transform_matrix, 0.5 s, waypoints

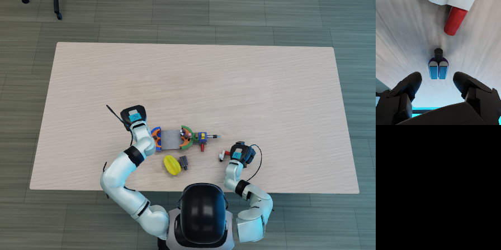R 280 -207 44, 2 -50 -87, 100 1 1, 47, tips -13 53 128, -13 109 126, -47 42 56. L 353 236 257, 0 1 -100, 98 20 0, 0, tips 8 77 122, 7 83 125, 46 40 54. Camera 59 57 1200, 30 0 -95, 3 -100 1
right matrix: -0.006 1.000 0.016 0.280 0.867 0.013 -0.498 -0.207 -0.498 0.011 -0.867 0.044; gripper: 0.047; thumb: -0.013 0.053 0.128; index: -0.013 0.109 0.126; middle: -0.047 0.042 0.056
left matrix: -0.196 0.981 0.004 0.353 0.981 0.196 0.006 0.236 0.005 0.005 -1.000 0.257; gripper: 0.000; thumb: 0.008 0.077 0.122; index: 0.007 0.083 0.125; middle: 0.046 0.040 0.054

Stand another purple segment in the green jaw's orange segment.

right matrix: 0.017 1.000 -0.004 0.279 0.868 -0.017 -0.497 -0.213 -0.497 0.005 -0.868 0.019; gripper: 0.054; thumb: -0.013 0.054 0.128; index: -0.013 0.108 0.126
left matrix: -0.196 0.981 0.004 0.353 0.981 0.196 0.006 0.236 0.005 0.005 -1.000 0.258; index: 0.008 0.084 0.125
